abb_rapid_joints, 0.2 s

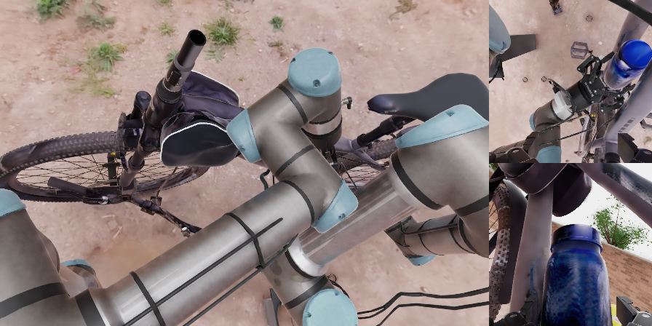R joints 24 -55 135 -58 -16 -53, 440 -257 513, 78 62 11, 49 -70 51, 88. L joints 26 -81 94 -118 -103 25, 335 -285 724, -8 -33 -94, 100 -2 -8, 87. Camera 77 -2 1422, 35 -13 -93, -16 -98 8
T_ROB_R: MoveAbsJ [24.2,-55.2,135.3,-57.5,-15.6,-52.7], vmax, fine, tool0;
T_ROB_R: g_MoveTo 87.5;
T_ROB_L: MoveAbsJ [26.2,-81.2,93.6,-117.5,-102.8,24.6], vmax, fine, tool0;
T_ROB_L: g_MoveTo 87.3;

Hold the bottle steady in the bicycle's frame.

T_ROB_R: MoveAbsJ [20.0,-57.4,137.8,-62.2,-19.6,-48.1], vmax, fine, tool0;
T_ROB_L: g_MoveTo 87.1;
